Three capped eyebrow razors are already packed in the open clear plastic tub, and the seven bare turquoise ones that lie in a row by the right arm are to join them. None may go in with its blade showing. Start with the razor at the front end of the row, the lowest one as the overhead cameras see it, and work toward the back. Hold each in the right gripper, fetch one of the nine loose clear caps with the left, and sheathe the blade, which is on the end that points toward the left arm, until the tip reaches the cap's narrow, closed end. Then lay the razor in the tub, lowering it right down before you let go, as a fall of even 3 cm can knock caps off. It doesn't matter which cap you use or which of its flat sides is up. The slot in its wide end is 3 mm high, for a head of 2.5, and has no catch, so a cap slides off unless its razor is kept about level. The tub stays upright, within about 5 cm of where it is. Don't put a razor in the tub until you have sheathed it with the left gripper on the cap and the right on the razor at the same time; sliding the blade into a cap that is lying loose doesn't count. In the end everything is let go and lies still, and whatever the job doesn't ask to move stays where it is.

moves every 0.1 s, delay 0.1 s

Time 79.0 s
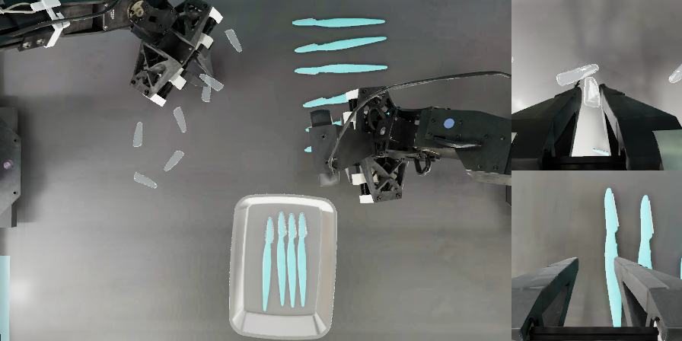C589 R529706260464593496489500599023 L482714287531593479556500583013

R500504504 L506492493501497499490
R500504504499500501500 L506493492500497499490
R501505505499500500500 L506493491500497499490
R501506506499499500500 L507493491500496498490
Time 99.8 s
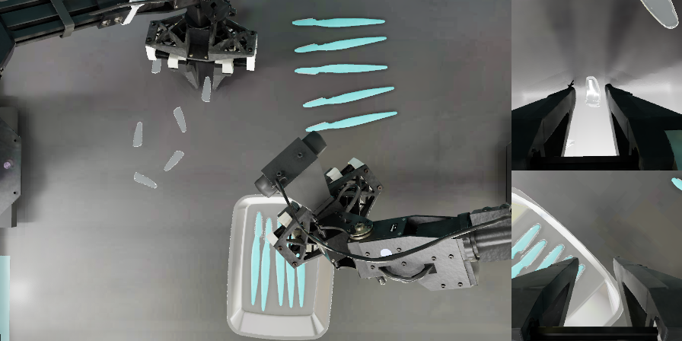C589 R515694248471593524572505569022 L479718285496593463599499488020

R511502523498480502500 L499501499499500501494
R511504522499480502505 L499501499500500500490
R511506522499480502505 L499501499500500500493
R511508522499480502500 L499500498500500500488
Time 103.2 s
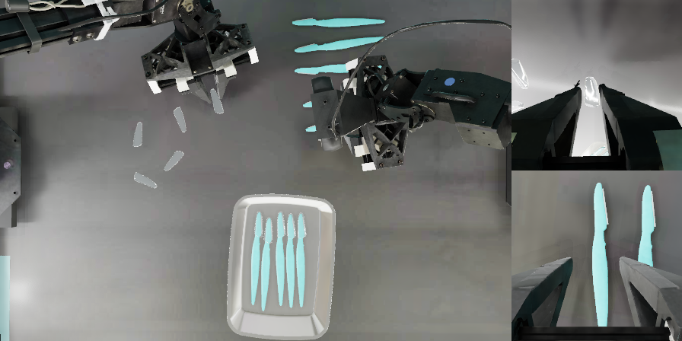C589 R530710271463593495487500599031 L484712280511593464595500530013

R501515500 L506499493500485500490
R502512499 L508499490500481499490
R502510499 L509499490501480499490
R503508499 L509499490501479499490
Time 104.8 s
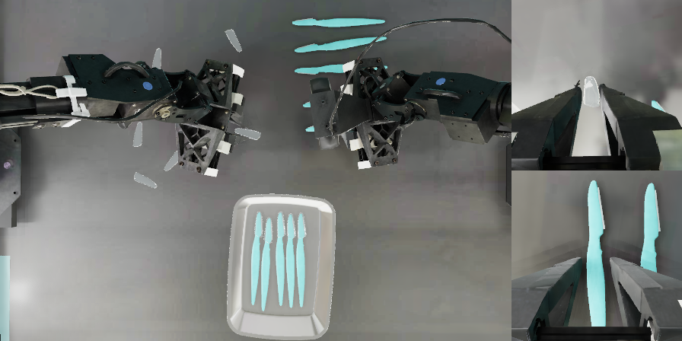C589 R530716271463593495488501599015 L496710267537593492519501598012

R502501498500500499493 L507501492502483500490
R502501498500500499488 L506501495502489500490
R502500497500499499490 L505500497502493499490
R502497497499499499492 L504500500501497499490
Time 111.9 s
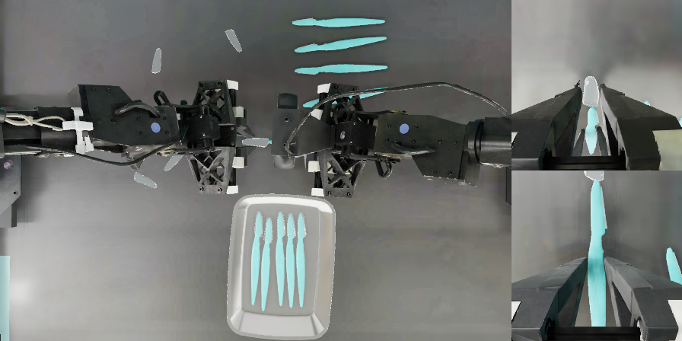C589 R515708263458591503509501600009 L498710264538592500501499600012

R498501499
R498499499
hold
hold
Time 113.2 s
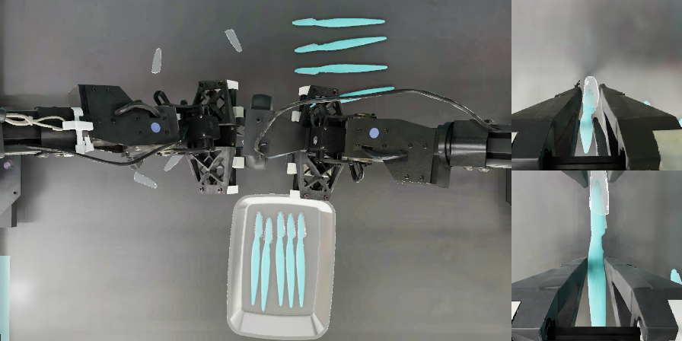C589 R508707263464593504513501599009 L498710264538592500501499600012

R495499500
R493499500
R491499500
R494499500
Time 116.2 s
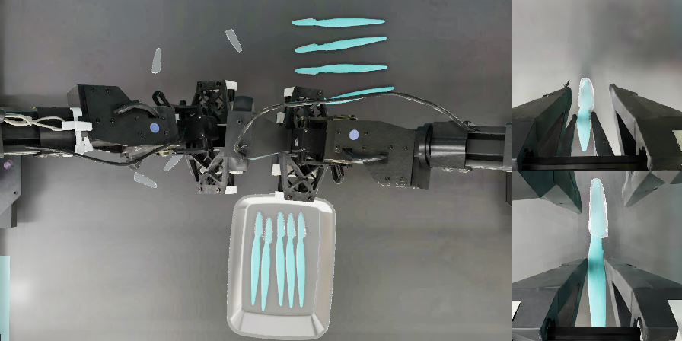C589 R505707262466594503512501599009 L496710264538593500501499600028

R505478496500505501492 L469494501500503499500
R505468492500510501492 L467495502500506499500
R503467486501516501492 L470497503500510500500
R499470481502518501492 L474499502500514501500
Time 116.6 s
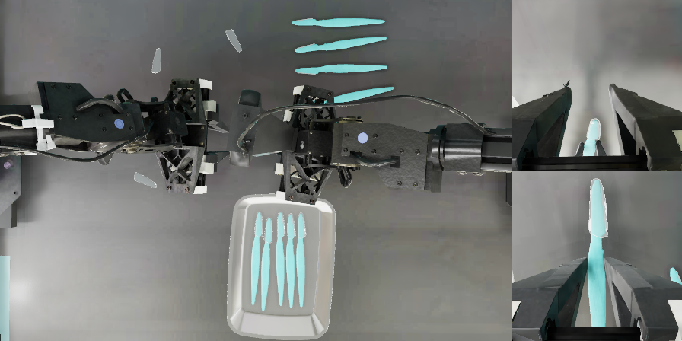C589 R507700261467594508526501597009 L486708264539592498510498599028

R498476479502519502492 L479501501499516501500
R499482480502519502492 L481502501499516501500
R500486481503520501492 L483503501498516501500
R501489481503521501492 L484503501498516501500
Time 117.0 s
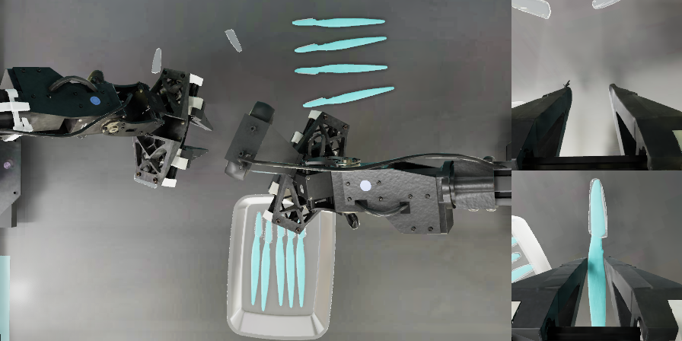C589 R507695255470594518551500586009 L481708265537592490532497595028

R501493480503520500492 L484503501498516501500
R502497480503520499492 L484503500499516501500
R503501482503520498492 L484502500499517501505
R503501482503521498492 L484503500499517501505
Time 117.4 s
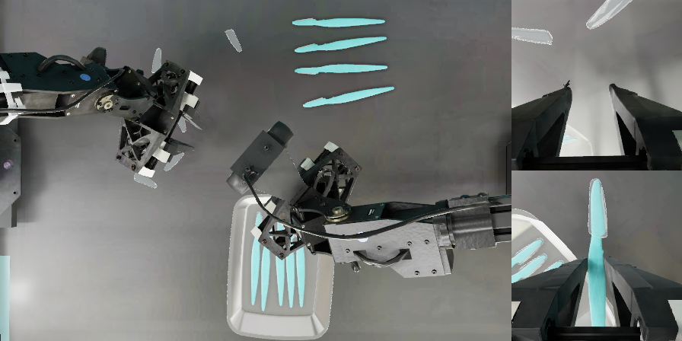C589 R508693248477593527573498568009 L476708265533593482552498585030

R503501481503521498492 L483503500499517501500
R504501481503521498492 L483503500499517501500
R504500481502521498492 L483504500498517501500
R503500481502520498492 L483504500498517502500
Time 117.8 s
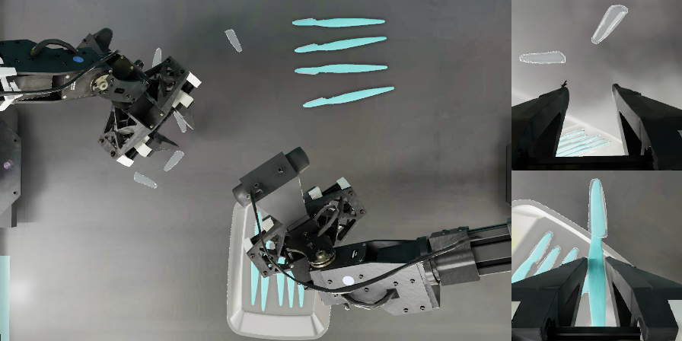C589 R510692242487593534589496545009 L471708266529592475570497571032

R503501481502521498492 L484505500499517502500
R504501480502521498492 L484505500499518502500
R504501480502521498492 L485504501499518501500
R505502481502521497492 L486503502499518501500
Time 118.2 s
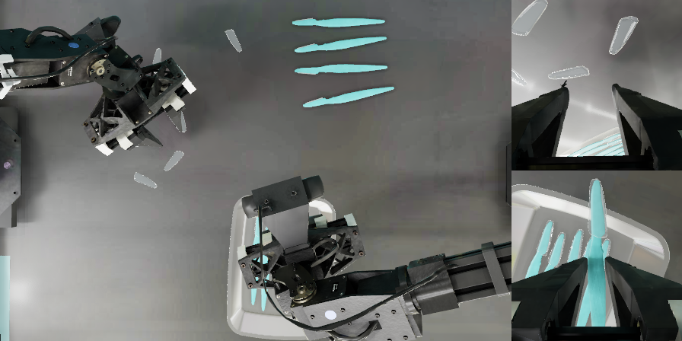C589 R511693235498593538598494519009 L466709265522592469584498554032

R505506480502522497492 L487504502499518502500
R505509480502522497492 L487504502500518502500
R505515481501520498492 L487504502500519501505
R505522482501519498492 L487503502499519501505
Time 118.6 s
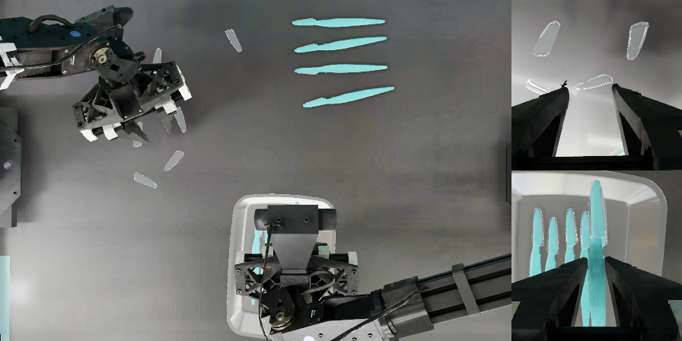C589 R513696229510592537599492491009 L461709266514593465594498533034

R504527487501513498492 L486504502499518501500
R503527492501507498492 L487504502499517501500
R501518496501503499492 L491503501500512501500
R501516498 L491503502500511501500
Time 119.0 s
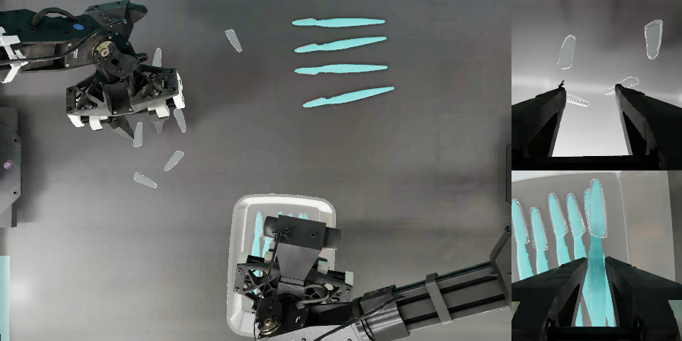C589 R514704225516592536597491479009 L457710266506593463599498513036

R502516500 L491503502500512501500
R502515500 L491503501499511501500
R504514501 L492503501499510502500
R505514502 L494502501499508501500
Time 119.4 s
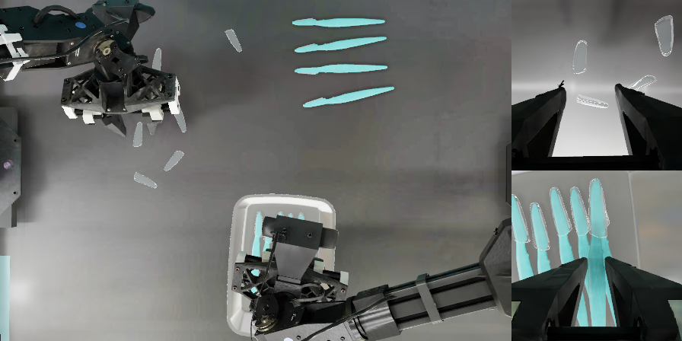C589 R513708225515592535597492479009 L454710267501593463600499500036

R506513502 L494502501499507501500
R506511502 L495503501500506501500
R505510502 L496503501500505501500
R506511502 L496502501500505501500
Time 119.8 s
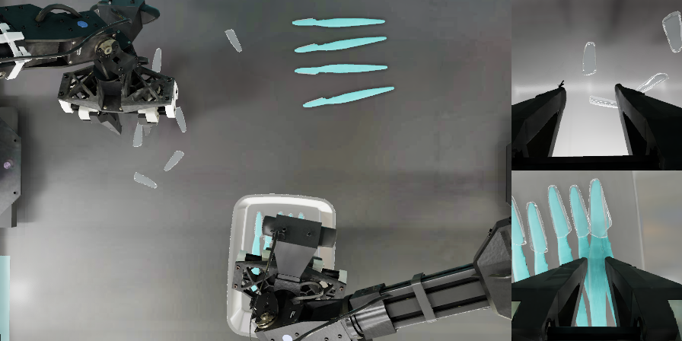C589 R513711225515592535597492479009 L452710267498593463600499493036

R506510502 L497502500499504501500
R506508502502500498514 L498502499499503501500
R506505502502500498510 L499502500
R506504502502500498506 L499502500
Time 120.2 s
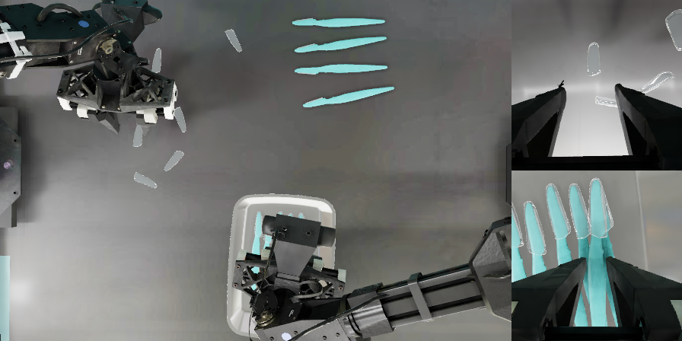C589 R513713225515592535597492478019 L452710267497593463599499490036

R505503502 L499502500
R506503501 L499502499
R505502502
R503501502
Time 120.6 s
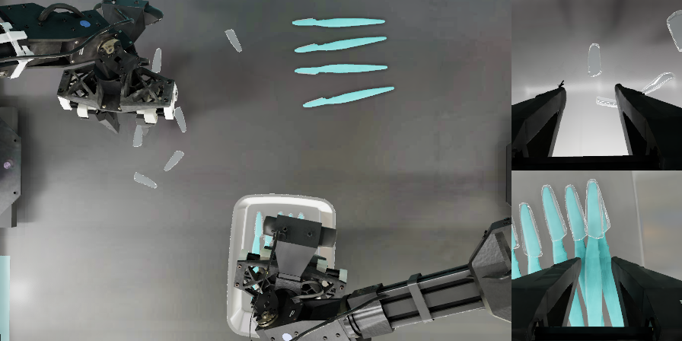C589 R514713225516592536597491479019 L452710267496593462599500489036

R501501501
hold
hold
hold
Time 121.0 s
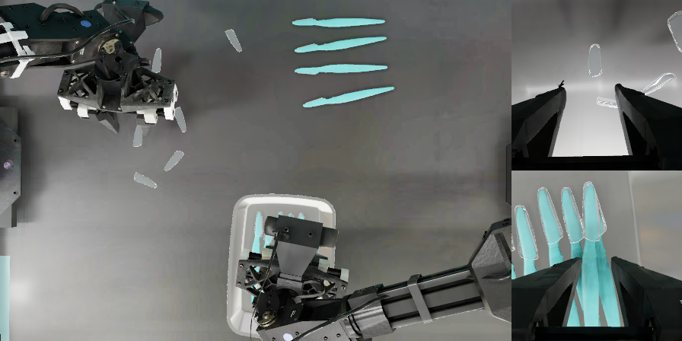C589 R515713225517592537597491478019 L452711267496593462599500489036

hold
R500494501500500501500 L501507501500498500500
R500489501500499502500 L501514501
R500475501500498504500 L500516501
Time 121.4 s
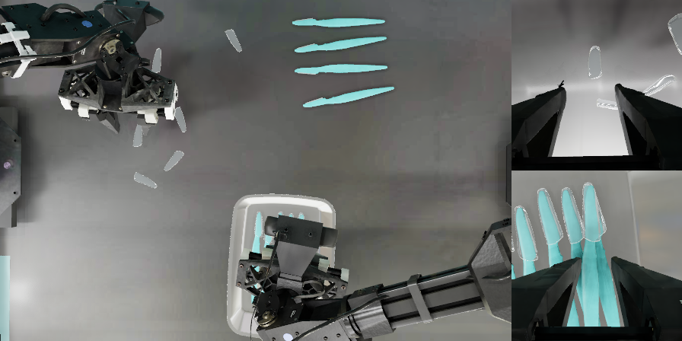C589 R515713225517591537597491479019 L452712267496593462599500489036

R499460502500498506500 L498515500
R498463501500498506500 L497510499
R499462505499494505500 L496508499
R501460511499489505500 L496508498
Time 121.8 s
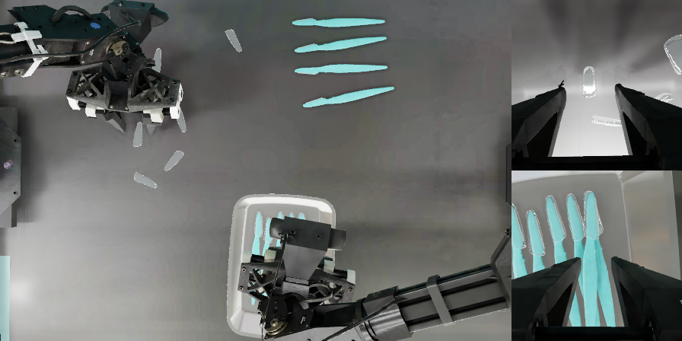C589 R515704226512592538598495481019 L453716268497593463599499490036

R501462511499490505500 L495507498
R502471516499486505500 L495506498
R503480521499481503500 L495506498
R503486527499479502500 L495505498
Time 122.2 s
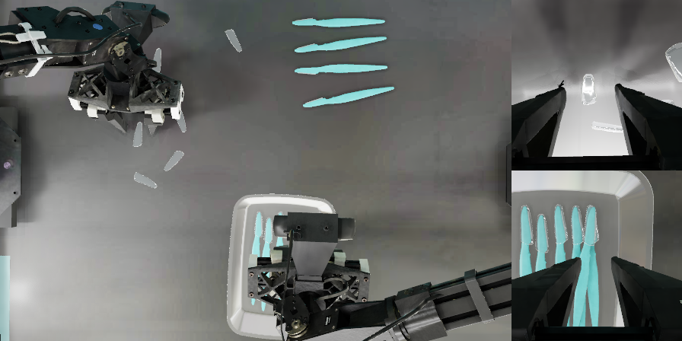C589 R517695230503592539600497501019 L453718268497593463599499490036

R503489530499479502500 L495505498
R504492531500478501504 L495504498499499501495
R503493530500478501500 L495503498500499501495
R504494529500478501500 L495503498500499501491
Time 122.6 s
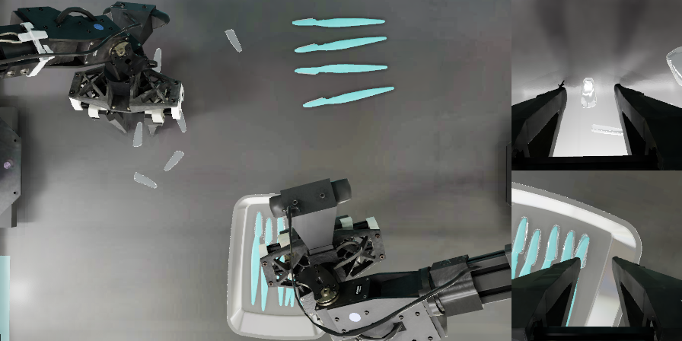C589 R518694239493592538596495529021 L453718268497593463599499490033

R504494529500478502500 L496503498500499501493
R504495529499478502500 L496503498500499501492
R504496529499479502500 L496504498500499501495
R504499529500479501505 L496503498500499501492
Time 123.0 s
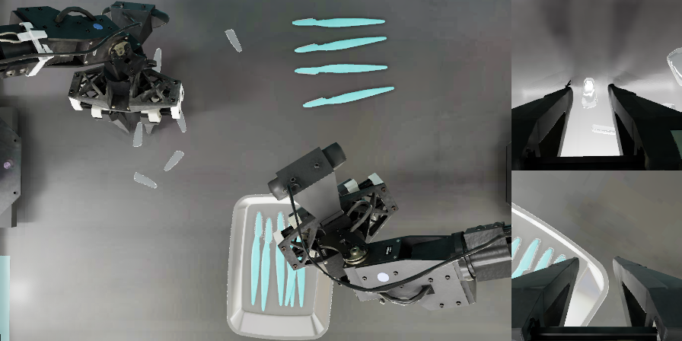C589 R520694248484593534584495555022 L453718268497593463600499490024

R504500528500478502505 L497503497500500501494
R504502527499478502500 L497503498500500501492
R504504528499479502500 L498502498500500500494
R505507527498479503500 L497502497500499501490
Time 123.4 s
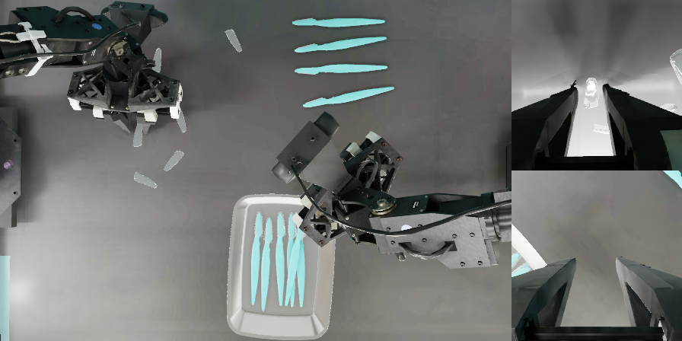C589 R522696256476593528564494576026 L452718268497593463600499490016

R504508527498479503500 L498502497500499501493
R504509527498480503500 L499502498500500500488
R504510527498480503500 L498502498500500500488
R505510527497480503505 L499496498500500500489
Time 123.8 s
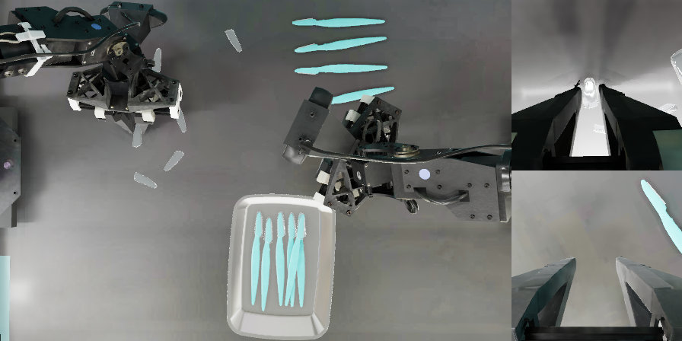C589 R524700264469593518539495592026 L452718268497593463600499491013

R504509527497480503505 L498491498
R504509527497482503500 L505485497500493500490
R503509524497484503500 L511481496500488500490
R502508517497491502500 L510485497500490500490
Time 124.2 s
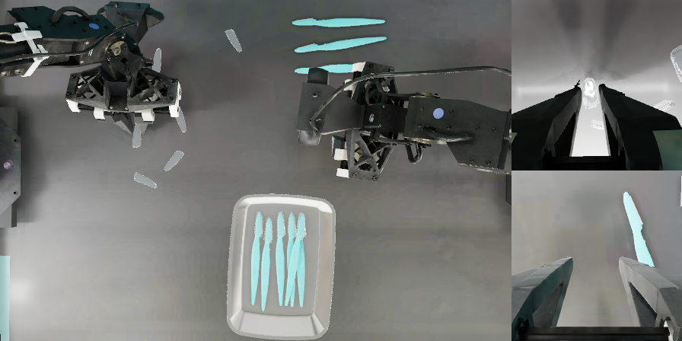C589 R527703272465593506512498599031 L453716268499593462600501499013

R502508514497492501500 L514489497500489499490
R502509513498492501500 L518491498500486498490
R502509514498493501500 L519492498501487497490
R502507513498495501500 L516492498501489498490
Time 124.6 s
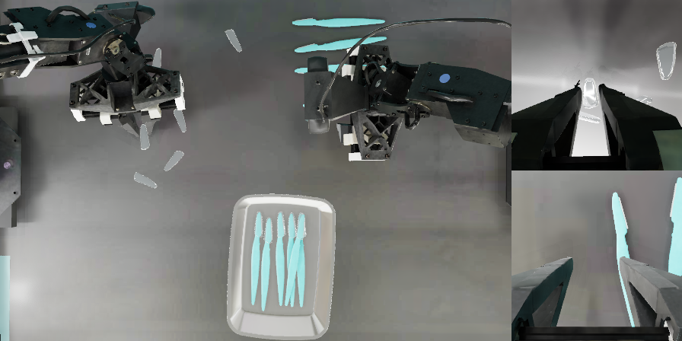C589 R528706276464593500499500600031 L457714267504592462599502514012

R501506511499495501500 L515492498501491498490
R501506510499496500500 L514493499501492498490
R500505509499497500500 L513493499501493498490
R500504510499497501500 L512493498501494498490
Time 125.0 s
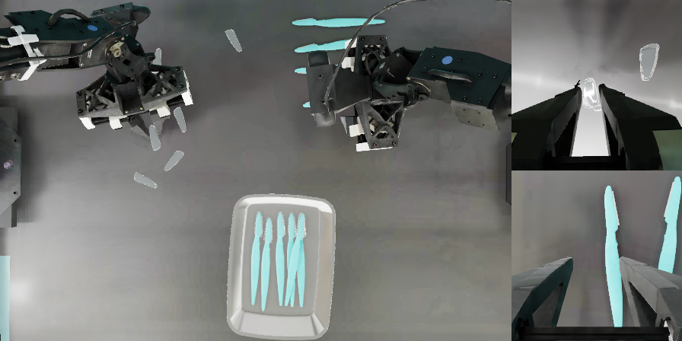C589 R529708278465594496491501600031 L460714267508593463597502525012

R498503511499496502500 L511493498500494498490
R497501510 L509493499500496498490
R496500507 L507493500500498498490
R495499506 L506493499
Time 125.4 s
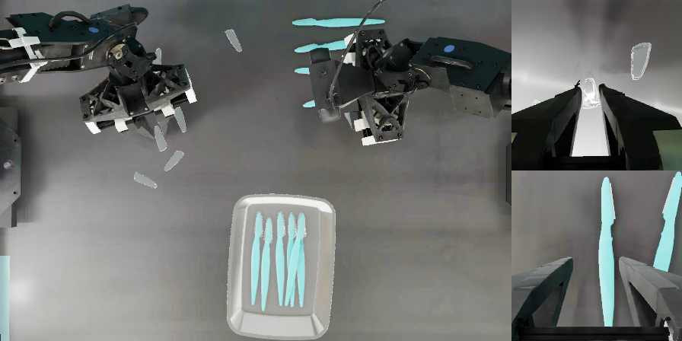C589 R530709279465593493487502599031 L462714267510593463595502530012

R495498506 L505494499
R495498506 L505494500
R496498505 L505494500
R496499503 L504494500
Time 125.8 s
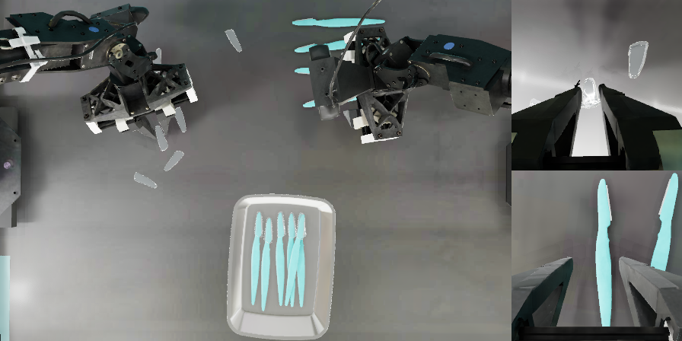C589 R529709280464593494487502599031 L463713267511593464595501531012

R498500502 L502496499
L501498500
hold
hold
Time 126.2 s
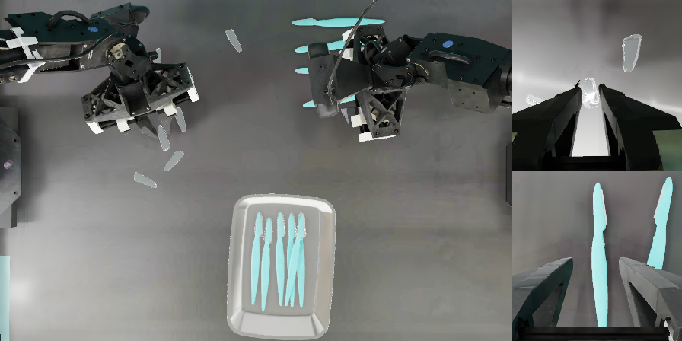C589 R529709280463593494488502599031 L463713267512593464595500530012

hold
R500506500 L502500499500497500490
R500512500 L504500499500495500490
R500515500 L510499498501490499490
R502516499 L515500498501485499490
R503514498 L518500497500482500490
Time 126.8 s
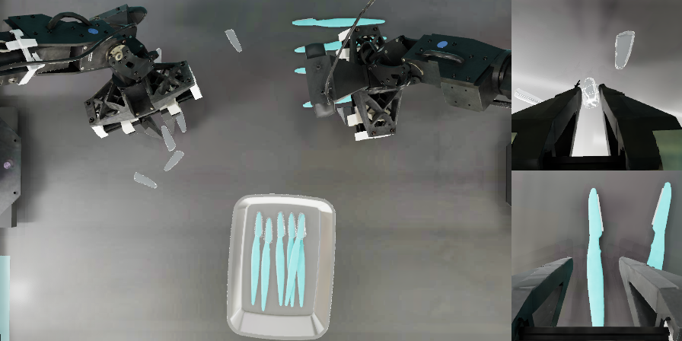C589 R527712281462592494487501599031 L467712267516593466591499542012

R505513497 L519500497500480500490
R506512496 L520500497500479500490
R506510496 L521500497500479500490
R507508496 L522499498501479499490
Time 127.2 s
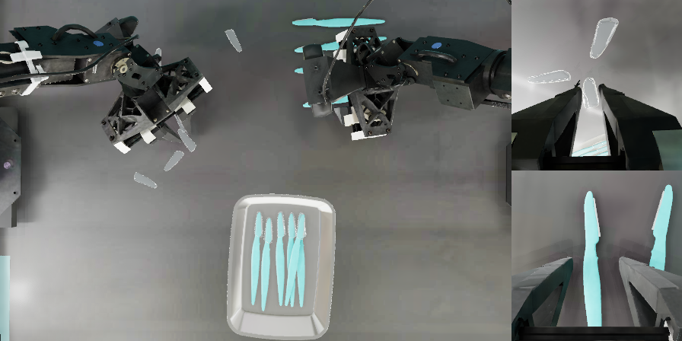C589 R527714281462592495488501599031 L474712266524593471577500564012

R507507496 L522499498501479499490
R507507496499499498495 L522499498501479499490
R507506496499499498495 L521499498501479500490
R507506497499500498493 L521500498501479500490
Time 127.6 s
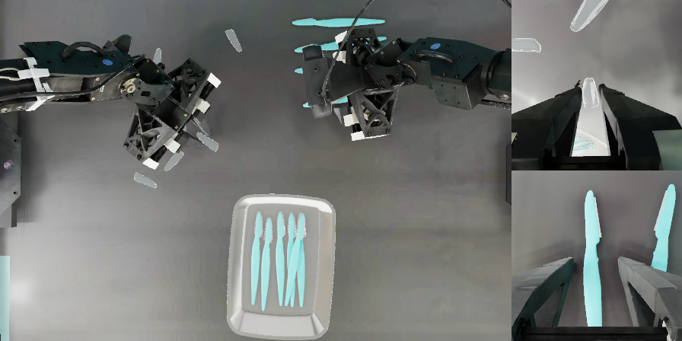C589 R527715281462592494487501599027 L482711265532592479555500583012

R507505497499500498495 L522500498501480500490
R506504497500500498493 L521502499501480500490
R505503497500500498495 L521503499501480500490
R503502498500500499493 L520504499501481500490
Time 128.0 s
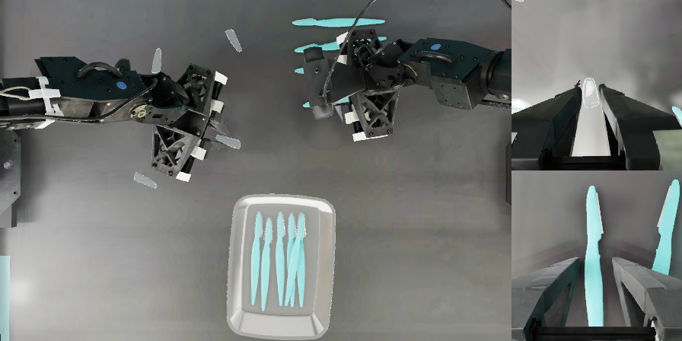C589 R528716281463593495487501599019 L490709265537592488529500596012

R503502497499500499495 L519504498501482501490
R503501497499500499491 L518504499502484501490
R503501497500500499493 L516504499502486501490
R503501498500500499489 L512504500502491500490
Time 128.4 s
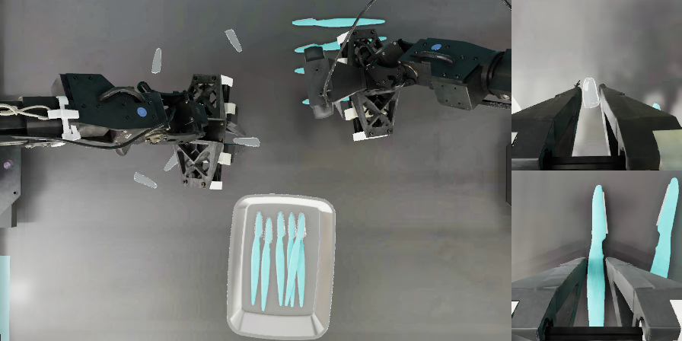C589 R528716281463593495488501599009 L496709264538592497506500600012

R501500498500499499491 L508504500502494500490
R501497497500499499492 L504504501501497500490
R501494498499500500492 L502505500
R500491499 L502504501
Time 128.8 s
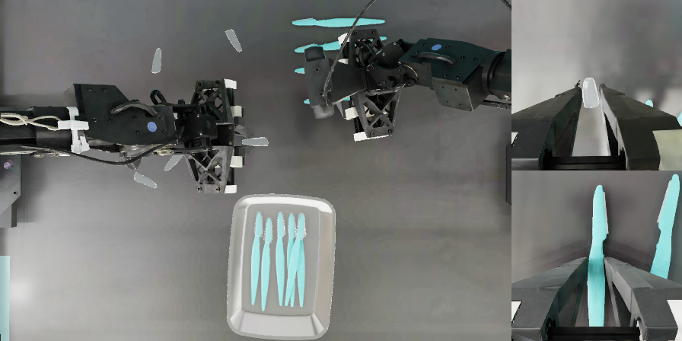C589 R529716281464593494487501599009 L498709264539592500501500600012

R499488499 L501505501
R497486501 L501504501
R496484502 L500505501
R495486502 L500503501
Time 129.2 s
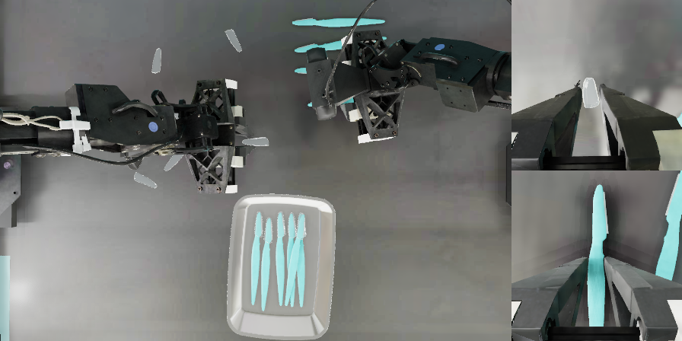C589 R530714280466594493487503599009 L498710264539592500501499600012

R494485503
R494485503
R492486503502500503492
R492488504502500503492
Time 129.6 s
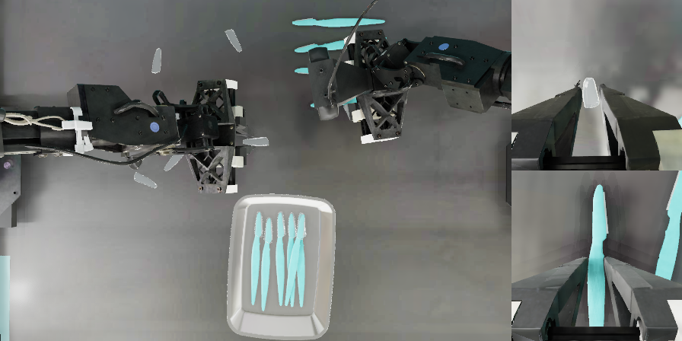C589 R531712280466594493487503599009 L498710264538592500501499600012

R491489504502500503492
R491490504502500503492
R490490504502500504492
R490489503501500504492
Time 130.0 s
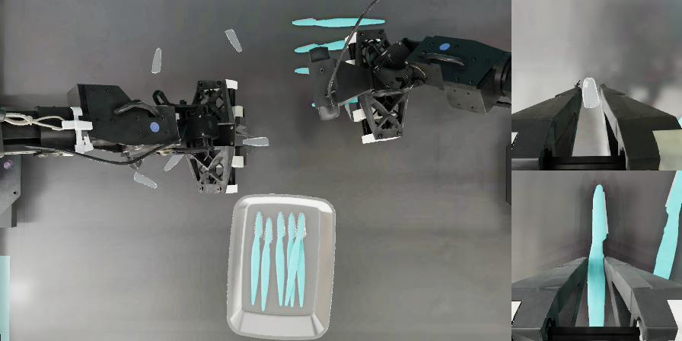C589 R531712280466594493487503599009 L498710264538592500501499600012

R492492503501500503492
R495495502
R498498501
hold
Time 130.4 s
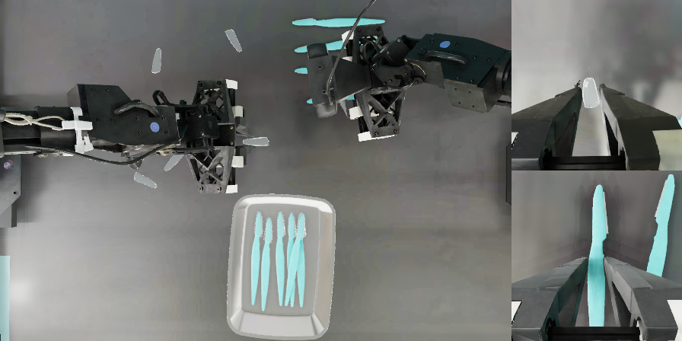C589 R529710281464593494488502599009 L498710264538592500501499600012

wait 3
R498499496
R496498493500502501492
R493496483500504501492
R490495475500505502492
R489495471500505502492
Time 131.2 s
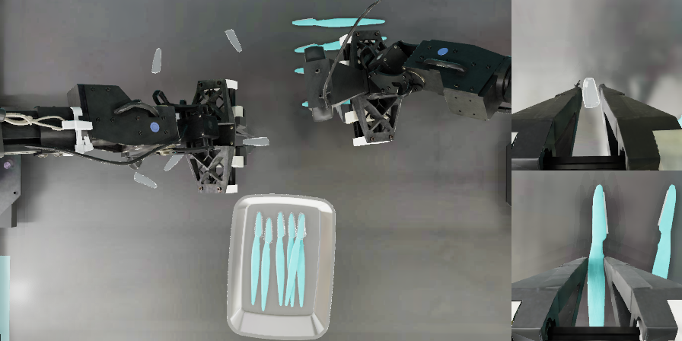C589 R526708277462592496492501600009 L498710264539592500501499600012

R491496471500505502492
R495498475500504501492
R496499478500504500492
R500502486
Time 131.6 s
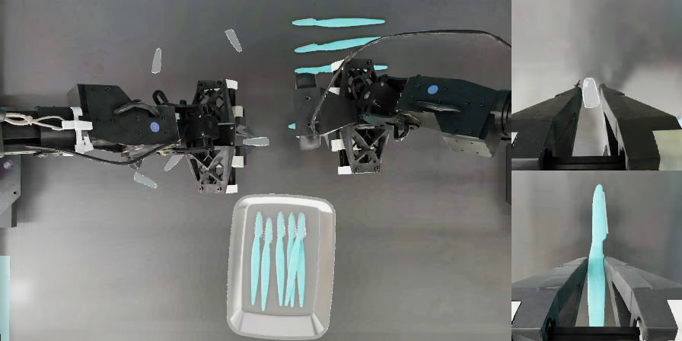C589 R521705268459591498498501600009 L498710264539592500501499600012

R498502490
R495502492501501500492
R494502493
R493503494
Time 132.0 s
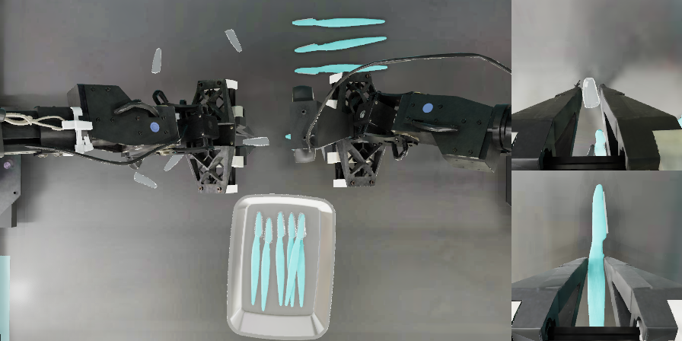C589 R520705265458591499500501600009 L498710264539592500501499600012

R492504497500501500492
R493507498
R495507498
R495507499
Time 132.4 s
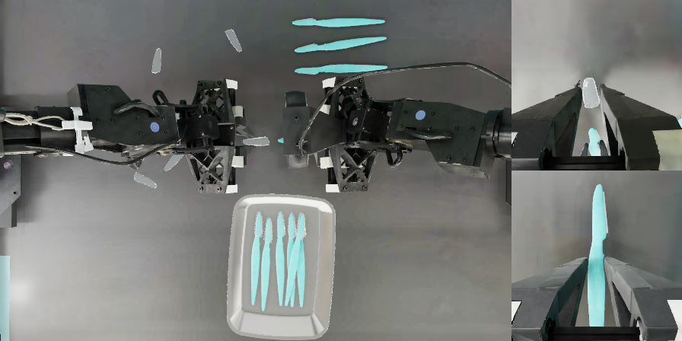C589 R518705264458591499500501600009 L498710264539592500501499600012

R493507500
R496508500
R498507499
R500506499
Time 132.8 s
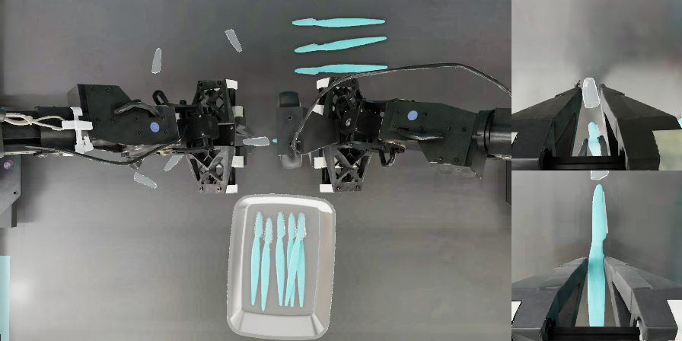C589 R516705264458591499500501600009 L498710264539592500501499600012

R500506499
R500505499
R500505499
R500504499
R500503500
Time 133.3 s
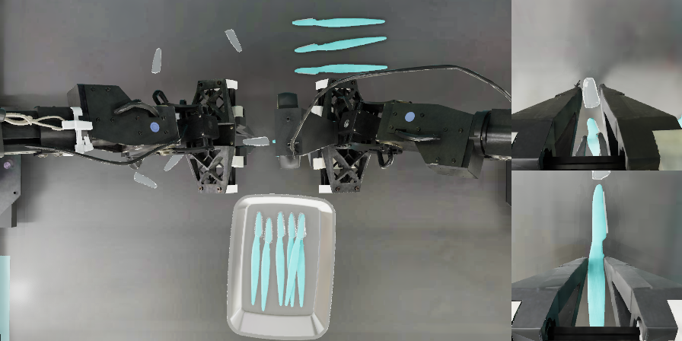C589 R516706264458591499501501600009 L498710264539592500501499600012

hold
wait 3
R500501501
R500502501
R500503501
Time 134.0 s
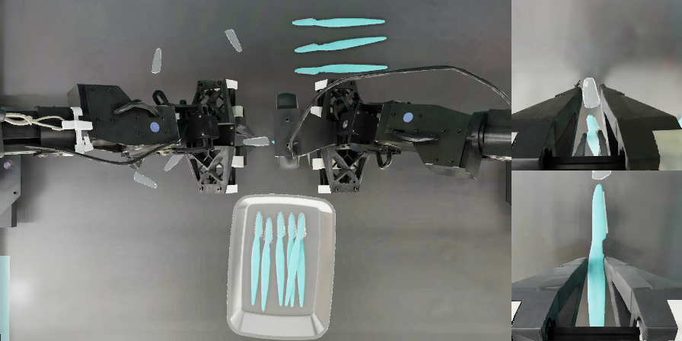C589 R516707264458591500501501600009 L498710264539592500501499600012

R500504501
R499503501
R498501501
R497501500
